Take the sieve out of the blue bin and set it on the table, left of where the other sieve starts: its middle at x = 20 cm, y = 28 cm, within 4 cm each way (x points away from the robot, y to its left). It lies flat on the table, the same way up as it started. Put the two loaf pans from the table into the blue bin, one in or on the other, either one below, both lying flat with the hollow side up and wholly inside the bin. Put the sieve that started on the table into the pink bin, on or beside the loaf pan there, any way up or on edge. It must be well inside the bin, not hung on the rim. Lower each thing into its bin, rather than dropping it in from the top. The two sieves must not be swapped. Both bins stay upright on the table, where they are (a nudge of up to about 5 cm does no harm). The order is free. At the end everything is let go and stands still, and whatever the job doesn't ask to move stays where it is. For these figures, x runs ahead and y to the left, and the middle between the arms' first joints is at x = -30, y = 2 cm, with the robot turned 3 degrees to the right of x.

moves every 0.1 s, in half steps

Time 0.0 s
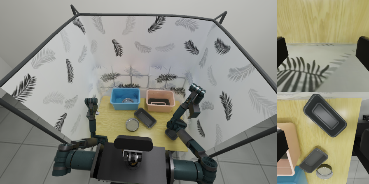C552 R606725373503600504491504400080e565724345 L396779392499600503493503400080e411764329

R474518508506490499500
R446534517510480500500 L496498499
R416554523516468499493e457562448 L496498499
R399564528520462498493e457578431
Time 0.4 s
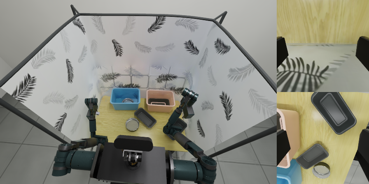C552 R593733378503599515510515402075e558732337 L396779391499600503493503400080e411764329

R395568527521460493493
R391570526519460492495
R392572522517460491494e496584414
R394574519517460488495
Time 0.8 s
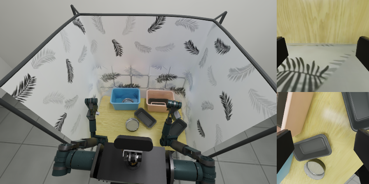C552 R570748385502595531540528413066e553749320 L396779391499600503493503400080e411764329

R395574514515462484493
R394574509514464483495
R391574504513462480494e533556429
R394574499510464477495e543546448
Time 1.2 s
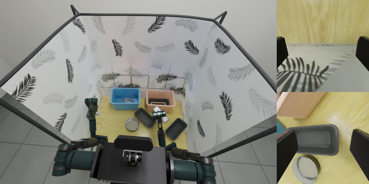C552 R547762387504590544567530432057e555761303 L396779391499600503493503400080e411764329

R397576496510464475494
R393574490508464473495
R395572489505466471493
R394572486503468470495
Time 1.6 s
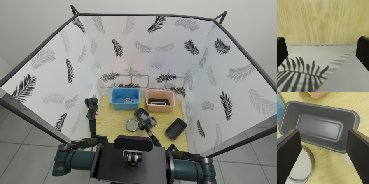C552 R524778386510586551587517454048e560765297 L396779391499600503493503400080e411764329

R399568487504470472494
R402566489504470472495e492490514
R432546493502478478500e492488517
R455528496501486486500
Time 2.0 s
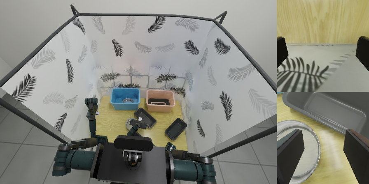C552 R506790384515582555596501472043e558764298 L396779391499600503493503400080e411764329

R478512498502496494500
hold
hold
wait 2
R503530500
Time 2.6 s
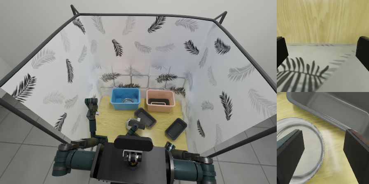C552 R504792384515582556596500474043e558764298 L396779391499600503493503400080e411764329

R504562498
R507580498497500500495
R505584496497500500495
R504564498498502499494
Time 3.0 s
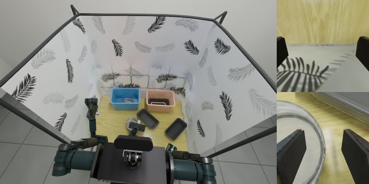C552 R505807384515582555596500473037e561766295 L396779391499600503493503400080e411764329

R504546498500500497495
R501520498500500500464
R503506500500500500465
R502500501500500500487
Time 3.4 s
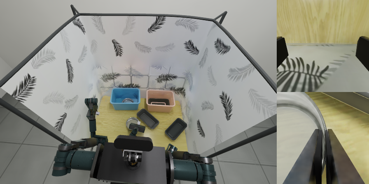C552 R505811384515582555596501473002e562767295 L396779391499600503493503400080e411764329

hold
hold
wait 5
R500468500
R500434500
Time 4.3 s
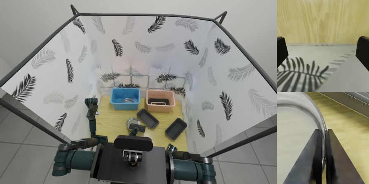C552 R506808383516582554596499474002e561766296 L396779391499600503493503400080e411764329

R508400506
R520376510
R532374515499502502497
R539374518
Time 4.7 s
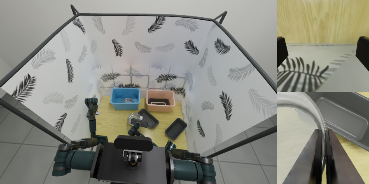C552 R511783385516583553596498474003e559763301 L396779391499600503493503400080e411764329

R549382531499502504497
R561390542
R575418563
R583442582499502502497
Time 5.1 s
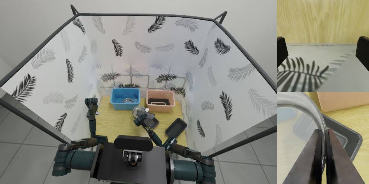C552 R525763396514584552597499474003e559757312 L396779391499600503493503400080e411764329

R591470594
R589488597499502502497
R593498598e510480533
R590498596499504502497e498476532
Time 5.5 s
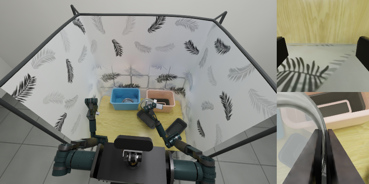C552 R544760417515585551597499474003e564752322 L396779391499600503493503400080e411764329

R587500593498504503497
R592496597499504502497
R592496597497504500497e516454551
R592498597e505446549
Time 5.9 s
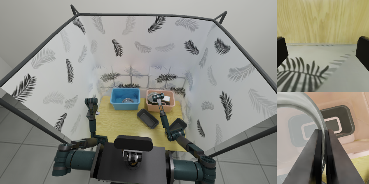C552 R563761438515586549596499473003e568745332 L396779391499600503493503400080e411764329

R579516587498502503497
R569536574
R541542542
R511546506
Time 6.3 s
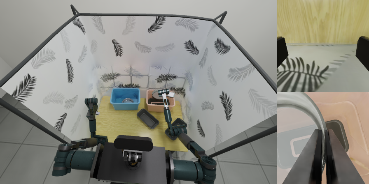C552 R575767450514586549596499473003e571739338 L396779391499600503493503400080e411764329

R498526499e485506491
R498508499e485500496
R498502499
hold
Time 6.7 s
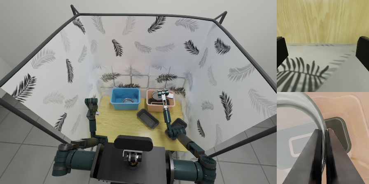C552 R575771450514587548596499473003e569740336 L396779391499600503493503400080e411764329

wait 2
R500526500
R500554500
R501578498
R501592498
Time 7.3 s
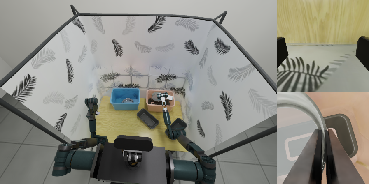C552 R575782451514586549596500473003e570743334 L396779391499600503493503400080e411764329

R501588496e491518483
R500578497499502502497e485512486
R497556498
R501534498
